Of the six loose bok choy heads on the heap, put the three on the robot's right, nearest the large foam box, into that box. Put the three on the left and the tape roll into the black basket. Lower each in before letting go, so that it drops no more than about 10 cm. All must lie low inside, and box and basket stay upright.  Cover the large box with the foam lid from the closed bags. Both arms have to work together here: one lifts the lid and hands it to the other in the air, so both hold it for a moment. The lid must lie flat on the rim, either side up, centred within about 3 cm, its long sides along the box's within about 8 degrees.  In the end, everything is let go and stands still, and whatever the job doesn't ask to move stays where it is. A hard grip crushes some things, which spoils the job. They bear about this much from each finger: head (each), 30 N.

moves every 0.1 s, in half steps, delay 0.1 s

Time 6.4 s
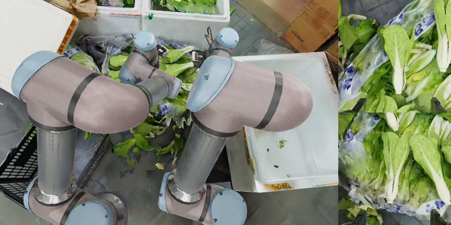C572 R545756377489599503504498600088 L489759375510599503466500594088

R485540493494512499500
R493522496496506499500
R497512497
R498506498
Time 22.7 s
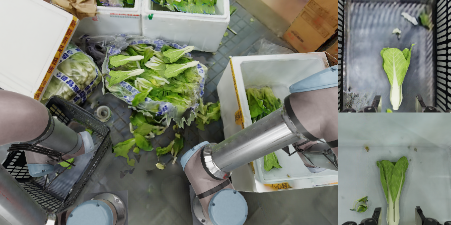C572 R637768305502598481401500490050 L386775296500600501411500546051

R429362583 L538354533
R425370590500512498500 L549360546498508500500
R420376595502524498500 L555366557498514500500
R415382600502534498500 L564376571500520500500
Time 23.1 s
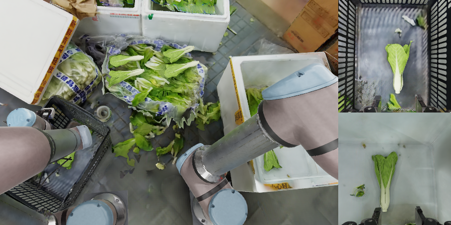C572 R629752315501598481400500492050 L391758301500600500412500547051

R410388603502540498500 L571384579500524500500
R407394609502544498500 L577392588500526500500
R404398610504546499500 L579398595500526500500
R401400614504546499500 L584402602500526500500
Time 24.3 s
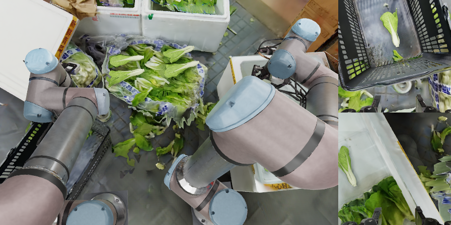C572 R597719352495599485409501542050 L417724334500600500429500571051

R414420596502536498500 L570422593500522500500
R405412608502540498500 L578414603500524500500
R397404617504542499500 L584408613500526500500
R416424592502534498500 L567428588500520500500
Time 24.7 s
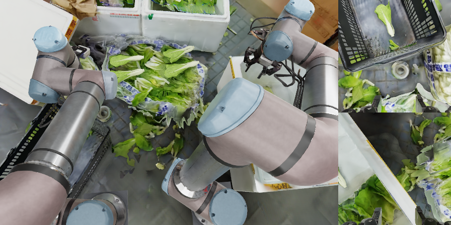C572 R587710364493599487417502555050 L425715345500600500436500577051

R441446565502524498500 L548450562500514500500
R463468537502514500500 L527472535498508500500
R482482518500506500500 L515486518
R490490508 L506494510
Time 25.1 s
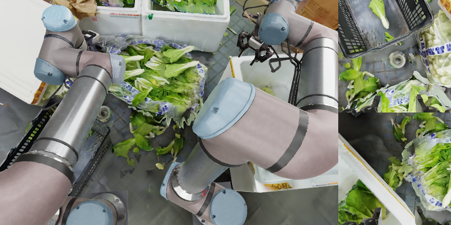C572 R580704371492599488422501563050 L431709352500600500440500580051

R495494505 L503498505
R497498503
L498504498
L497504497
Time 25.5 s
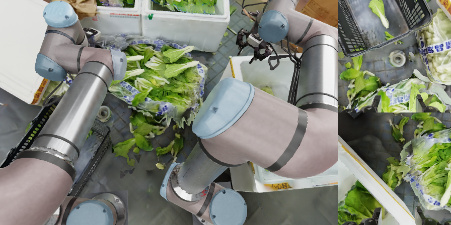C572 R579703372492599488423502563050 L432708353501600500441501581051

L497504495
L497504497
L498502498
hold
hold
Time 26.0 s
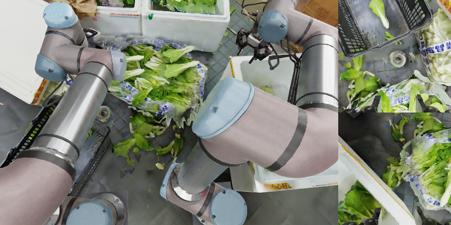C572 R579703372492599488422502563050 L431709353501600499441501580051

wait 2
L505506513502502500500
L525528546502506500500
L551564593502514500500
L584610641500522502500
L614658679500530502500
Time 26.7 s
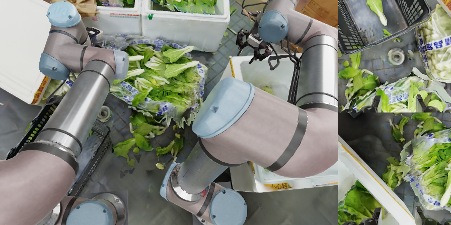C572 R579703372492599488422502563050 L435713360500600500443500582051

L599636648500524502500
L616670654500528500500
L625694648500530500500
L602660614500524500500
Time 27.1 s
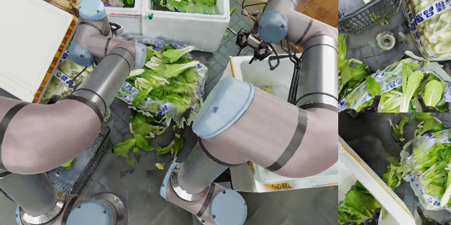C572 R579703372492599488422502563050 L448731379500600500453500588051

L608676607500524500500
L599668589500522500500
L585646570500518500500
L561608548500514500500
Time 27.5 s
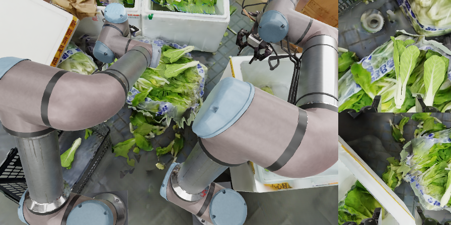C572 R579703372492599488422502563050 L460751392500600500461500592051

L539568529498508500500
L521538515
L511520506
L505512503
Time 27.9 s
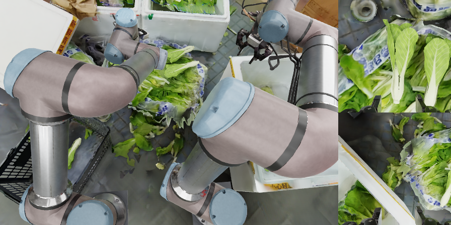C572 R579703372492599488422502563050 L465759395500600500464500593051

L504508501
L502506500
hold
hold
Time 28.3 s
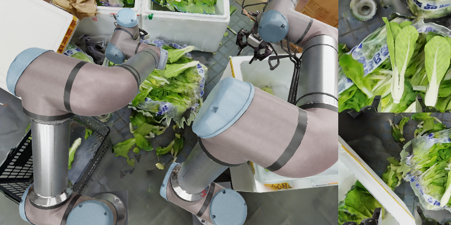C572 R579703372492599488422502563050 L465760395500600500465501594051

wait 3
R496506507500504500500
R487528530502510498500
R473560566502518498500
R453602602503528497500
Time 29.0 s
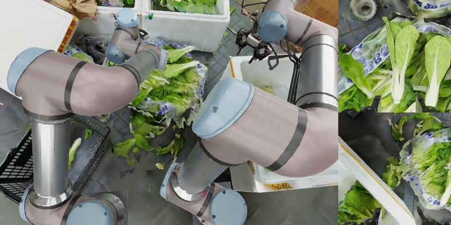C572 R579705374492599489424502565050 L465760395500600499465501594051

R430642634503538497500
R405680655503546497500
R417650625502538498500
R401670626502540498500
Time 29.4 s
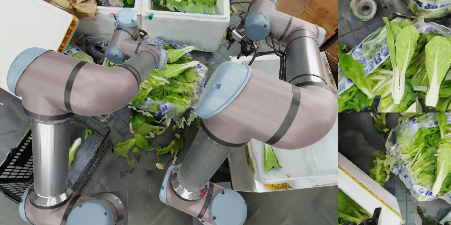C572 R570721390493599491435502576050 L465760395500600499465501594051

R388684621504542499500
R372702619504544501500
R394662590502536500500
R393658577502534500500
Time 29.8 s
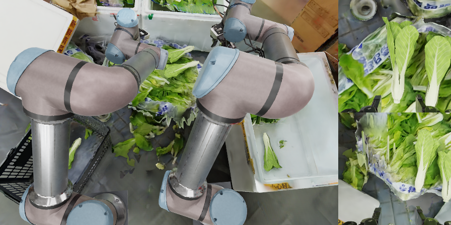C572 R557742404492599494449501586050 L465760395500600499465501594051

R405640559500530502500
R421616544500524502500
R444584531500516502500
R466552517500510500500
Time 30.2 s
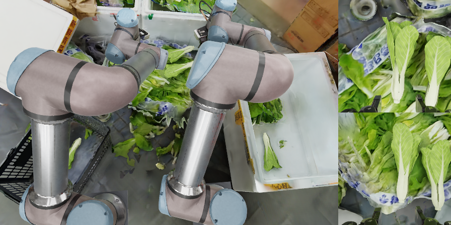C572 R547757411491599495459500591050 L465760395500600499465501594051

R482530508
R491516504
R496510501
R498506500
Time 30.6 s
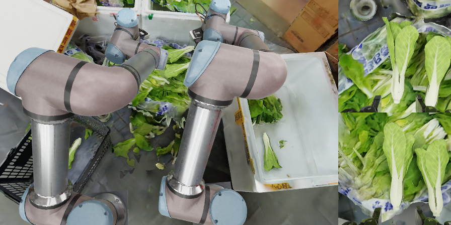C572 R545761412491599496461500592050 L465760395500600499465501594051

R498504500
hold
hold
hold
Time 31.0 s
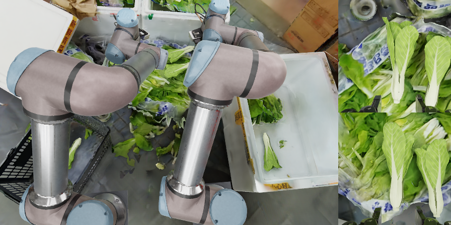C572 R544761412491599496461500592050 L465760395500600499465501594051

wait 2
R493508496 L493508496
R485516493 L487518495
R476522489 L479526491500502500500
R470530485 L474536488
R467532483 L472540488
R465534482 L470540487
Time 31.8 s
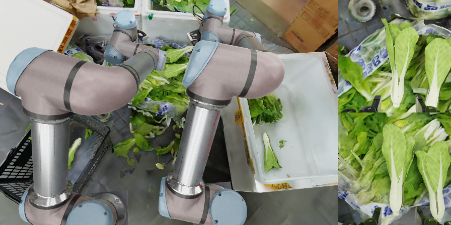C572 R542764411491599496461500592050 L463763395500600500465500594051

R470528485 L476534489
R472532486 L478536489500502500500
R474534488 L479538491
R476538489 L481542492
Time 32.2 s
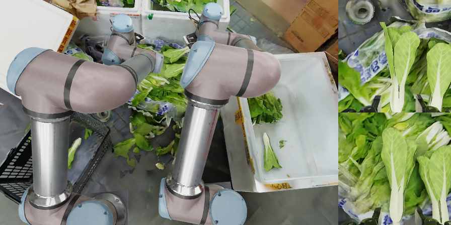C572 R538767409491599496461500592050 L460767394500600500465500594051

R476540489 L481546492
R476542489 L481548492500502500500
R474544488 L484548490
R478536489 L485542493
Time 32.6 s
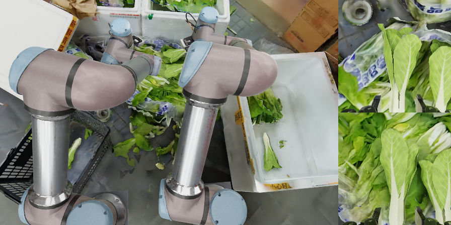C572 R535772408491599496461500592050 L458772393500600500466500594051

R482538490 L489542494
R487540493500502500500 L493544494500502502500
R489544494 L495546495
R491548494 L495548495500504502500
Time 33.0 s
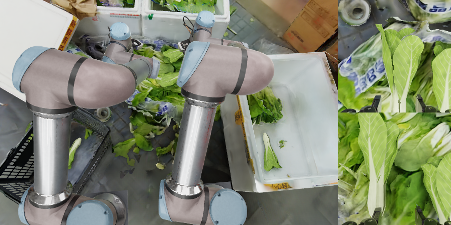C572 R533776407491599496461500592050 L456776393500600500466500594051

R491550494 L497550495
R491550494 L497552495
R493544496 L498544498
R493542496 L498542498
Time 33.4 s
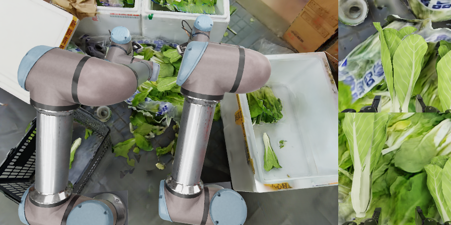C572 R532782407491600496462500592050 L456782392500600500468500595051

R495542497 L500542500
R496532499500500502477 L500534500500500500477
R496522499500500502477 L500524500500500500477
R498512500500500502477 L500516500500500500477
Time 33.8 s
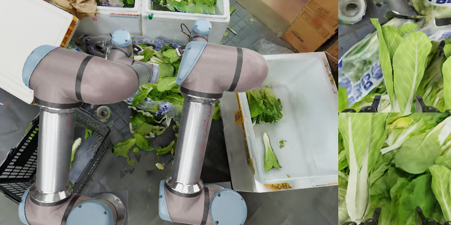C572 R532787406491599496462500592050 L456786392500600500468500595051

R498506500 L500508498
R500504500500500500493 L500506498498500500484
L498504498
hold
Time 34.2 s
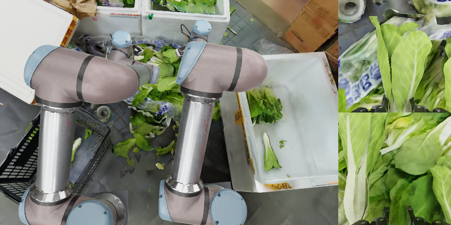C572 R532788406490599496462500592027 L456787392500600500468500595028

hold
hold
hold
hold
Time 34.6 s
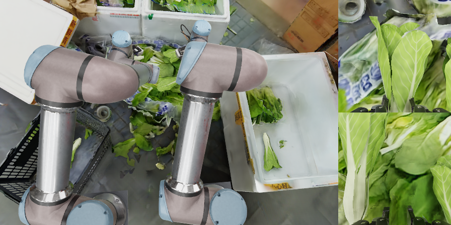C572 R532788406490599496462500592027 L456788392500600499468501595028

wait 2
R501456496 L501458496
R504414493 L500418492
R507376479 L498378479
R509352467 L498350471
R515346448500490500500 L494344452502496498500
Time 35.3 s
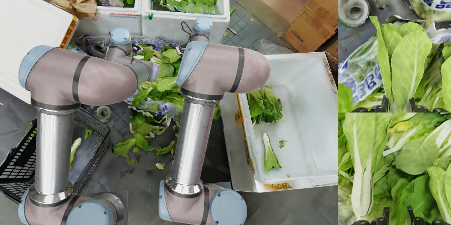C572 R532778405490599496462500592027 L455778390500600499468501595028

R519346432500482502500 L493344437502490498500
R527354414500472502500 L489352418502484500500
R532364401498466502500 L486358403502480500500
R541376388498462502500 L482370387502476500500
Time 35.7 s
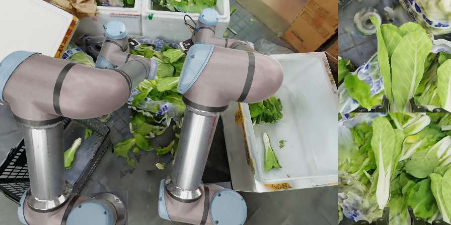C572 R535760397490599495455500589027 L454760382500600499464501593028

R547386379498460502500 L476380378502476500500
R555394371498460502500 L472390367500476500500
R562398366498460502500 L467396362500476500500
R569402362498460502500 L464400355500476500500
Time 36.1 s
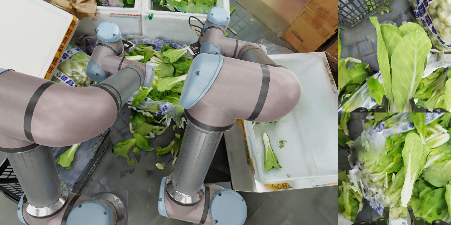C572 R541746383491599492441501580027 L451746368500600499455500589028

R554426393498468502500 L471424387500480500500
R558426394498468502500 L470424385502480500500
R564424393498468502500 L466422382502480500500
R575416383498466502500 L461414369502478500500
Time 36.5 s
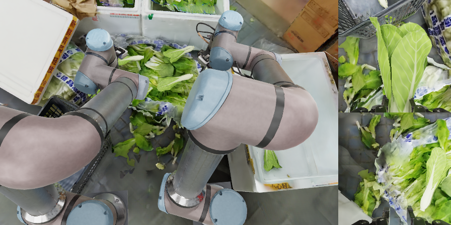C572 R548736369492599490430501571027 L447736353500600499447500585028

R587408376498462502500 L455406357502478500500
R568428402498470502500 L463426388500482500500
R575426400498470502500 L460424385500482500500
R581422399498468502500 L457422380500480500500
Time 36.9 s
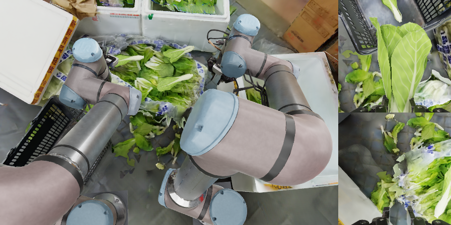C572 R558726356493599488420502561027 L443726338500600500440500580028

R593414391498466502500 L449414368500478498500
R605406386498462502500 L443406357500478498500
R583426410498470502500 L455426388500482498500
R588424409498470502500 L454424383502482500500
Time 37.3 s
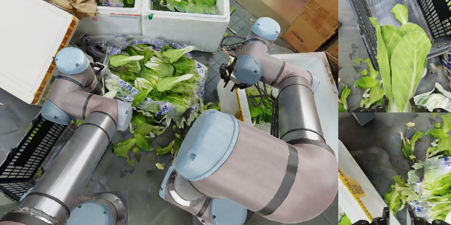C572 R569716344494599486413502549027 L436716322500600499434500575028

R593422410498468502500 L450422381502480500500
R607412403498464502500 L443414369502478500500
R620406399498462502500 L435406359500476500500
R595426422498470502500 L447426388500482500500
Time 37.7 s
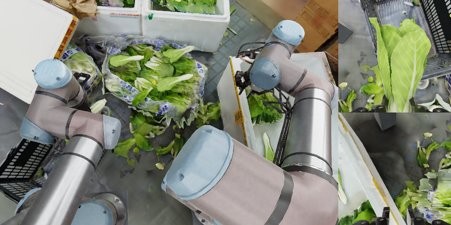C572 R581707333495599485407501537027 L430706308500600500428500569028

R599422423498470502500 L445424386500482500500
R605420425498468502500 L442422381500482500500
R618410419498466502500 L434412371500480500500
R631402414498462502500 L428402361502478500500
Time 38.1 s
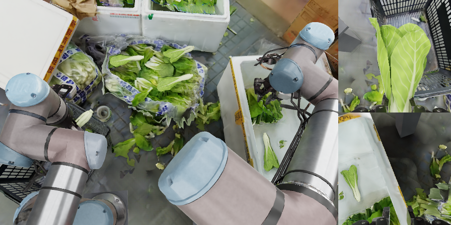C572 R594697324497599483403501524027 L423697294500600499422500563028

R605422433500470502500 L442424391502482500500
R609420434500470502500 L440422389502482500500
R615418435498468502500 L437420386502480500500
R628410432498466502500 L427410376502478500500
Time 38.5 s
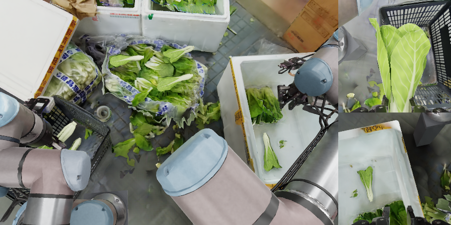C572 R608687315499598482401501511027 L416687279500600500418500557028

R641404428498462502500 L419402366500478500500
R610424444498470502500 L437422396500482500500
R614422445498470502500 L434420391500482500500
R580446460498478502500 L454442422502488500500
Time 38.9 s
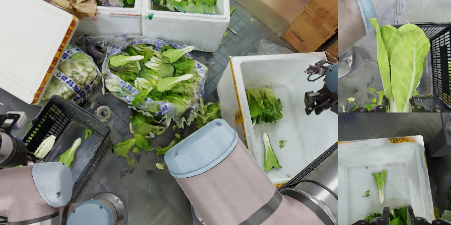C572 R623677308501598481400500497027 L407677265500600499413501549028

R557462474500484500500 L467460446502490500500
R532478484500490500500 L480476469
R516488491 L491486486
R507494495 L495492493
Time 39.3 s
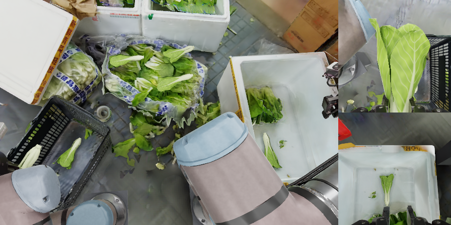C572 R630672304502598481400500490027 L403672259500600500411500546028

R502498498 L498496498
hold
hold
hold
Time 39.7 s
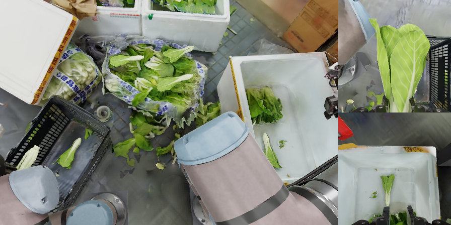C572 R630672304502598481401500489027 L403672258500600500411500545028

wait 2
L499502506
L497508516
L491516531
L483528550
L476542571
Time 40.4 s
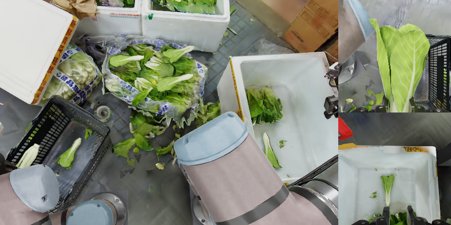C572 R630672304502598481401500490027 L402672261500600501411500546028

L470556590
L464572607
L461590621
L457608630
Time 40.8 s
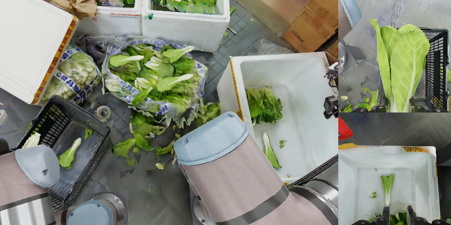C572 R630672304502598481401500490027 L398679272500600501411500546028

L456626636
L457646638
L458664634
L462682627
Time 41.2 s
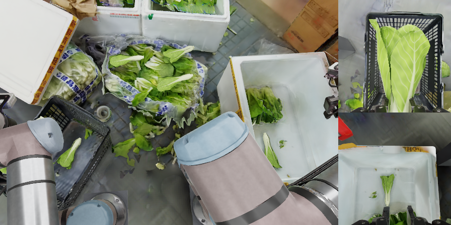C572 R630672304502598481401500490027 L393694289500600501411500546028

L465696615
L470710602
L475718585
L481726568
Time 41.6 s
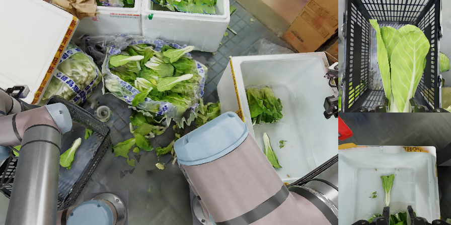C572 R630672304502598481401500490027 L389717303500600501411500546028

L488728546
L494728527
L501724506
L506716489
